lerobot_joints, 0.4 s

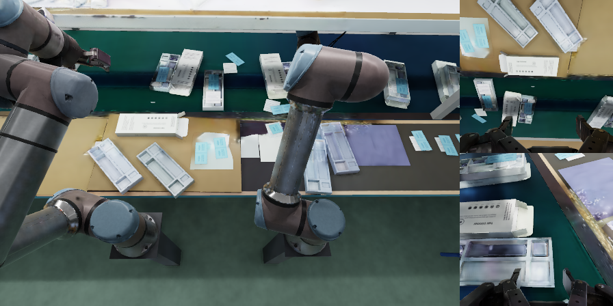R joints 76 -52 84 -124 -121 -84, 680 -478 78, -8 -50 -86, -94 32 -9, 63. L joints 73 -127 111 -103 -81 -16, 375 367 436, 50 0 -86, -2 100 -1, 88. Camera -175 -5 930, 49 -3 -87, -1 -100 2
{"right_j1.pos": 75.9, "right_j2.pos": -52.3, "right_j3.pos": 84.5, "right_j4.pos": -124.5, "right_j5.pos": -120.8, "right_j6.pos": -84.0, "right_grip.pos": 71, "left_j1.pos": 72.6, "left_j2.pos": -126.7, "left_j3.pos": 111.4, "left_j4.pos": -103.3, "left_j5.pos": -81.3, "left_j6.pos": -16.2, "left_grip.pos": 100}

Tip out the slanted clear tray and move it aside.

{"right_j1.pos": 75.6, "right_j2.pos": -51.3, "right_j3.pos": 84.5, "right_j4.pos": -125.6, "right_j5.pos": -120.9, "right_j6.pos": -84.4, "right_grip.pos": 71, "left_j1.pos": 72.6, "left_j2.pos": -126.7, "left_j3.pos": 111.4, "left_j4.pos": -103.3, "left_j5.pos": -81.3, "left_j6.pos": -16.2, "left_grip.pos": 100}
